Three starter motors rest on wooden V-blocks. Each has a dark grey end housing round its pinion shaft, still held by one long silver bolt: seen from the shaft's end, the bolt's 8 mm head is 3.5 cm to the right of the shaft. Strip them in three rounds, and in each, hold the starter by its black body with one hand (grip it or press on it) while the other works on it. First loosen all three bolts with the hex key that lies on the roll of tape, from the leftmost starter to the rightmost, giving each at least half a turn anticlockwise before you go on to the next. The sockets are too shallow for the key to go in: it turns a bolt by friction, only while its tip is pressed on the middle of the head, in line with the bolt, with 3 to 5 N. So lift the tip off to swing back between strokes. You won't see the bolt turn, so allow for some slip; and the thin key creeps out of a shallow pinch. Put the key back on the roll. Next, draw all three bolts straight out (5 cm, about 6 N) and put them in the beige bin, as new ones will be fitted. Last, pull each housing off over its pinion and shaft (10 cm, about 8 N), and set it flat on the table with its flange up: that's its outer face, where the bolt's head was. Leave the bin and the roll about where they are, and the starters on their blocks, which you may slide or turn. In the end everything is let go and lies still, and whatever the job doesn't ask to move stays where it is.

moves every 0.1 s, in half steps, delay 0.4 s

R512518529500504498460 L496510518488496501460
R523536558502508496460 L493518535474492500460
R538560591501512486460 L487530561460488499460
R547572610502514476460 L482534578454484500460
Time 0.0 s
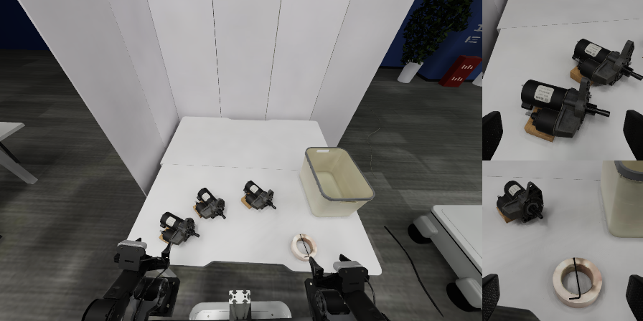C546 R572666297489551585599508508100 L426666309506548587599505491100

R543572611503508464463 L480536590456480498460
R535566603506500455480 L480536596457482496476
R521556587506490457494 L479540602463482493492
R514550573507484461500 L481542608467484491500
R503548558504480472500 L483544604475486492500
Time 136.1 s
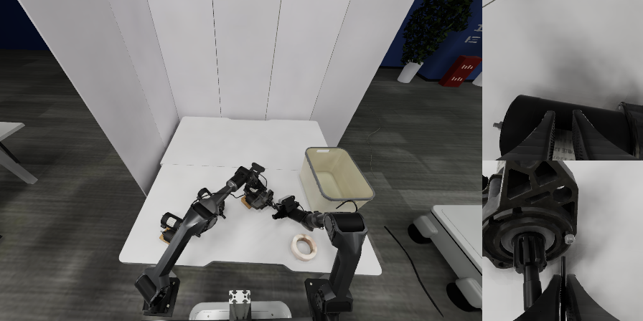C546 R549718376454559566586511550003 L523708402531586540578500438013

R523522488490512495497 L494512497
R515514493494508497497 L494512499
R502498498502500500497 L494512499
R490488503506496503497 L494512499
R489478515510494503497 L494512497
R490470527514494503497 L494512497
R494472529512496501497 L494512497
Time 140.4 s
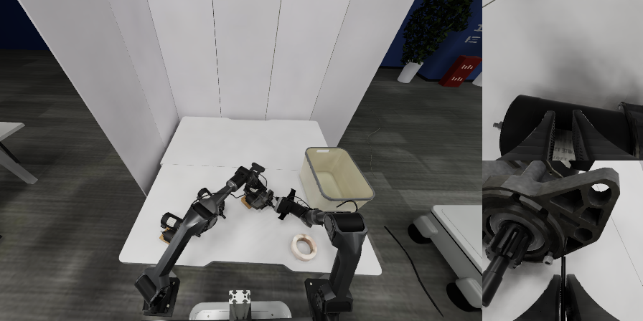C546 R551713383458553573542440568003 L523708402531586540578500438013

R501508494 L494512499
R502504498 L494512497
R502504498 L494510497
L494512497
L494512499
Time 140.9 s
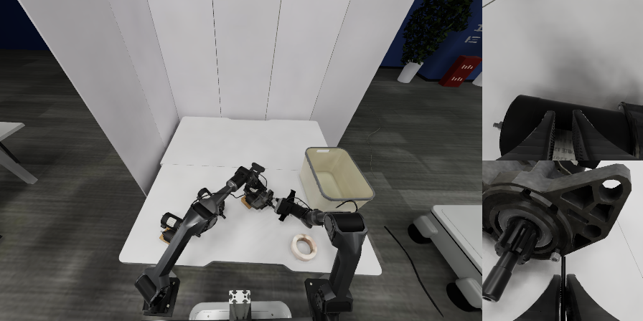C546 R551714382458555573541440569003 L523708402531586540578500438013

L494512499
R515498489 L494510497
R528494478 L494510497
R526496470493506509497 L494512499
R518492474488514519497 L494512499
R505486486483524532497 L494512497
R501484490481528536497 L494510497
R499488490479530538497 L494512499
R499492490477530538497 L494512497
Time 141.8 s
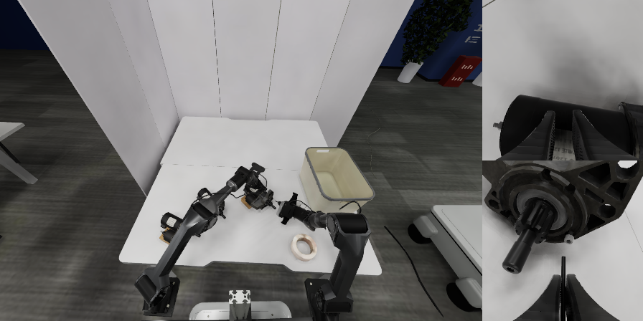C546 R554716377458558570543445572003 L523708402531586540578500438013

R497492490477532538497 L494510497
R497492490475532536497 L494512497
R497492488477532536497 L494512499
R497494488477532536497 L494512499
R497494488477532536497 L494512497
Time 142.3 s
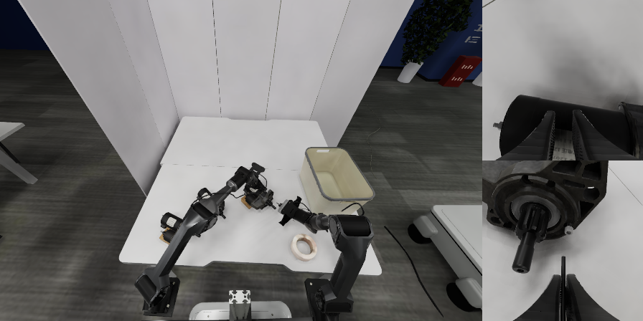C546 R555716374459559569568470567003 L523708402531586540578500438013

R497492490477532536497 L494512497
R490496503484522529497 L494512497
R483498513492512521497 L494512499
R481498518497504514497 L494512499
R480500520501500510497 L494512497
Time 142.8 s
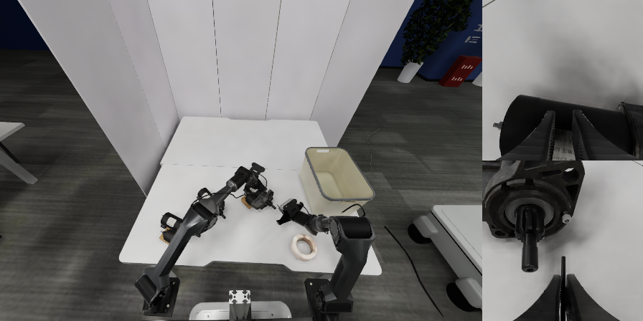C546 R554717371459562567585498553003 L523708402531586540578500438013

R482498520503498508497 L494510497
R482496520503498508497 L494512499
R482496522503498508497 L494512497
R480496520505498508497 L494512497
R481494518505498508497 L494512499
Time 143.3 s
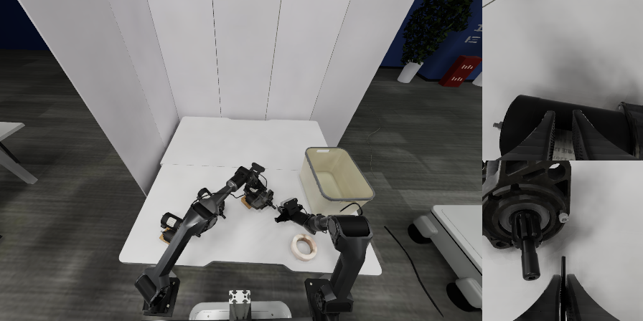C546 R552719372458562566587508548003 L523708402531586540578500438013

R485492515504498506497 L494512499
R491490513504498504497 L494512499
R493488513504500504497 L494510497
R493490511 L494512497
R493490511 L494512499
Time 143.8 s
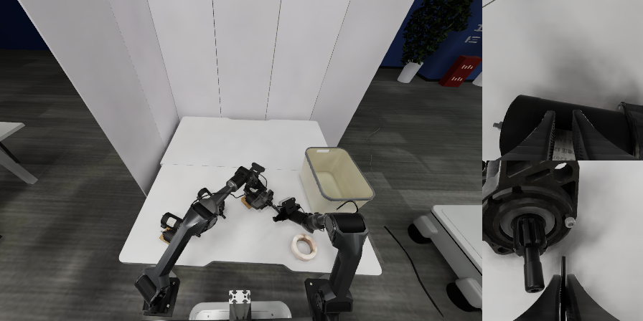C546 R550720373456562565586510549003 L523708402531586540578500438013

R495492508 L494512497
R497494506 L494512497
R498498502 L494512497
L494512499
L494512499
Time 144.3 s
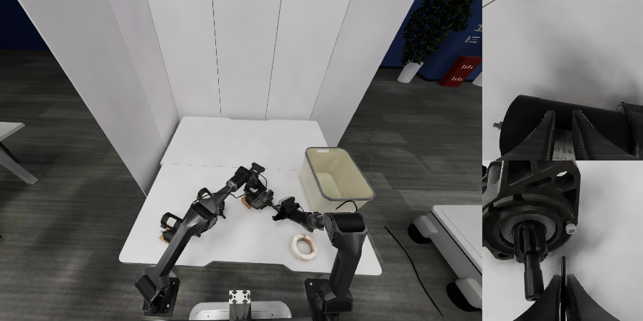C546 R549719375455561565586510550003 L523708402531586540578500438013

L494510497
R510504505498506500497 L494512497
R519506508494512499497 L494512499
R519506506494512499497 L494512497
R514506505496508498497 L494512497
R502498502500500500497 L494512499
R492490501504496502497 L494512499
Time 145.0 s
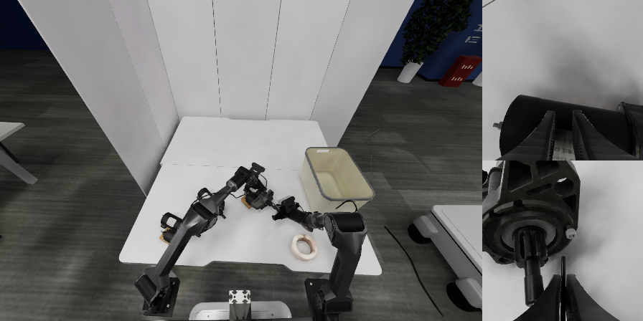C546 R549719375455560566587511549003 L523708402531586540578500438013

R490486505506494501497 L494512497
R491484509508494501497 L494512497
R495486510508494499497 L494512497
R497488510506494498497 L494512499
R497490510504496498497 L494512497
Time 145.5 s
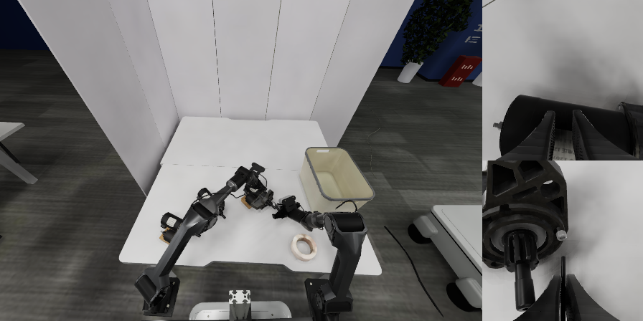C546 R550718376456559567588512547003 L523708402531586540578500438013

R499492510504496498497 L494512497
R501492508 L494512499
R501490510504498498497 L494512499
R501492510 L494510499
R501492510 L494512497
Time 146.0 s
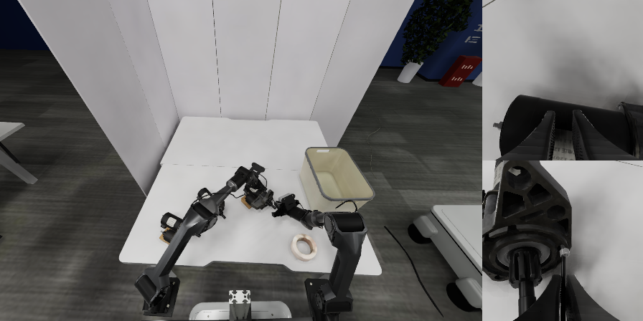C546 R549716378454557568586511549003 L523708402531586540578500438013

R501490510 L494512497
R501492508 L494512497
R501492508 L494512499
R501490510 L494512499
R501492508 L494510497
R499492508 L494510499
R499492508 L494512497
R499492506 L494512497
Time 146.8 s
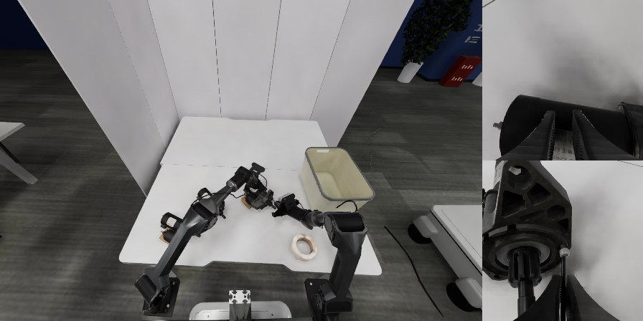C546 R549716378454557568586510550003 L523708402531586540578500438013

R499492506515488485497 L494512497
R499492506524476470497 L494512497
R501492508531470459497 L494512499
R503490510532470457497 L494512497
R503490510532470457497 L494512497
R503490510531470457497 L494512497
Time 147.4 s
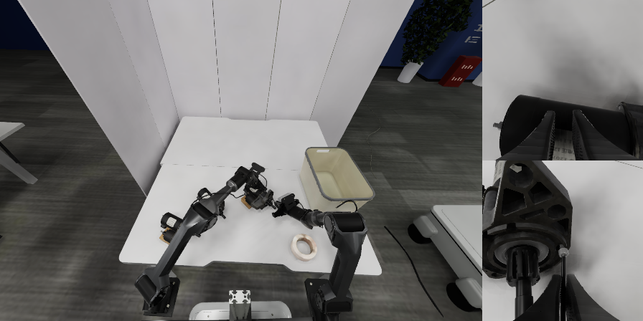C546 R549716379455558568584501555003 L523708402531586540578500438013

R503490510531472457497 L494512499
R503490510531470457497 L494512499
R501490510531470457497 L494512497
R501490510531470457497 L494512497
R499490506522480472497 L494512499
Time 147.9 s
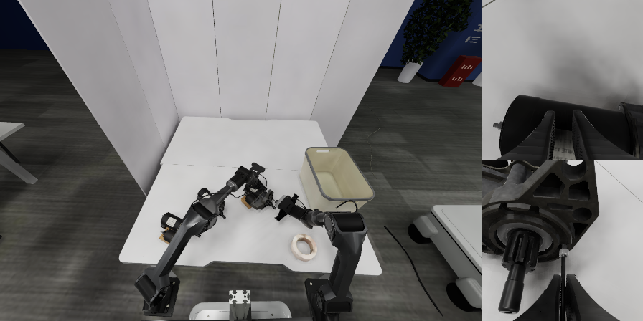C546 R551716380457558569564466569003 L523708402531586540578500438013

R494492504513488485497 L494512497
R494492502506496498497 L494510499
R492492503 L496512496
R492492503 L494512497
R494492502 L494512499
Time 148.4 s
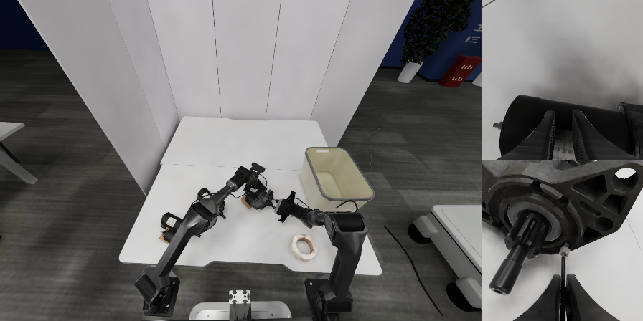C546 R552716381458558570539442571003 L523708402531586540578500438013

R494494502 L494512499
R494494502 L494512499
R494494501 L494510497
R494494501 L494510497
R505494486 L494512497
R518494470500502504497 L494512499
R517496466491510517497 L494512499
R515500467480520526497 L494512497
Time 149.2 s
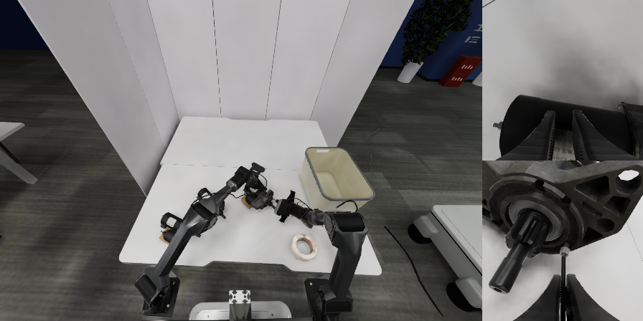C546 R552716381458558570539441571003 L523708402531586540578500438013

R515510469469530533497 L494512497
R515512469465532537497 L494512497
R515516469463534535497 L494512497
R515520467463534535497 L494512499
R515522467463534533497 L494512499
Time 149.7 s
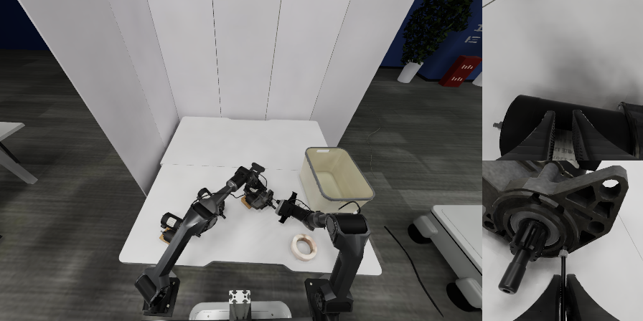C546 R551713378456554572552450569003 L523708402531586540578500438013

R515522465463534535497 L494512497
R515520465463534535497 L494510499
R515520467463536533497 L494512497
R508524475466528529497 L494512497
R501528486472520522497 L494510499
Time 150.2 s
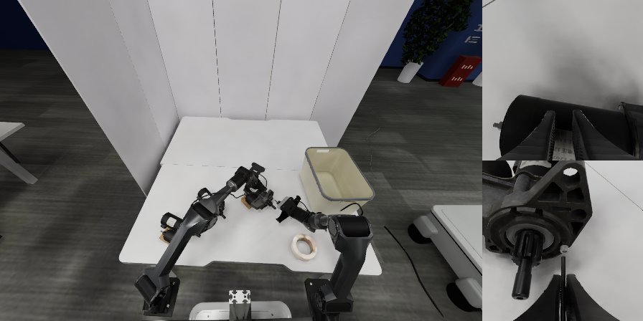C546 R552713375457556571576481562003 L523708402531586540578500438013

R494530495481508514497 L494512497
R490534501487500507497 L494512497
R490534501490498503497 L494512499
R490530499492496503497 L496512496
R496526494492498501497 L494512497
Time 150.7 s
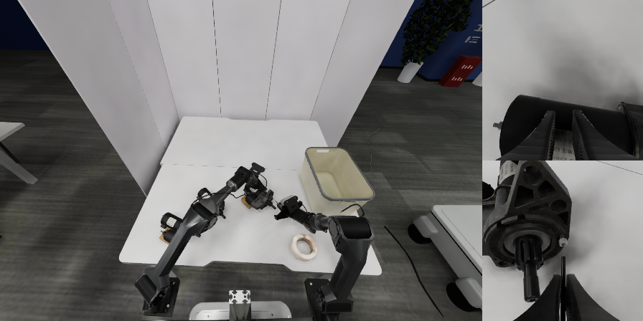C546 R551714375456557570587507549003 L523708402531586540578500438013

R501522490492498499497 L494512499
R505520488492500497497 L494512497
R505518486492500497497 L494512497
R507520485492500497497 L494512499
R509520485492500497497 L494512499
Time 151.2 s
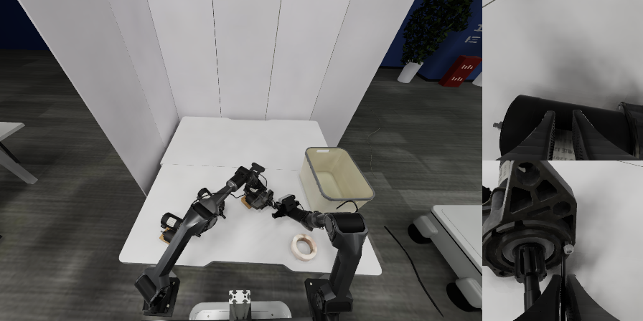C546 R548716377453556568586511550003 L523708402531586540578500438013

R507518487494500497497 L494512497
R507516489494500497497 L494512497
R505512492 L494512499
R503510492 L494512499
R502506496 L494510497
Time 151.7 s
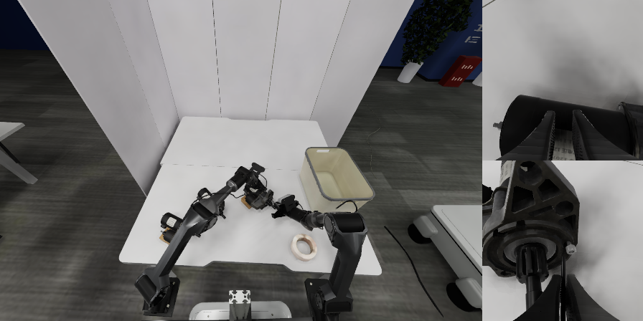C546 R548717377453557567586511551003 L523708402531586540578500438013

L494512499
L494512497
L494510497
L494512499
R510504501498506498497 L494512497
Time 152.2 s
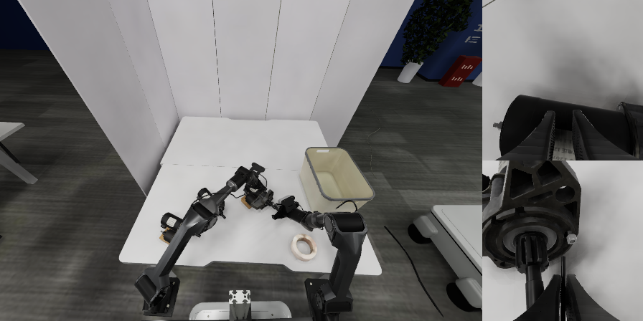C546 R549718375454559566586511550003 L523708402531586540578500438013

R520508504496510496497 L494512497
R516506505498510496497 L494512497
R511502507500506498497 L494512499
R499492506504500502497 L494512499
R489484507508496503497 L494512499
R487480511510494503497 L494510497
R489478515510494503497 L494512497
R491478517510494501497 L494512499
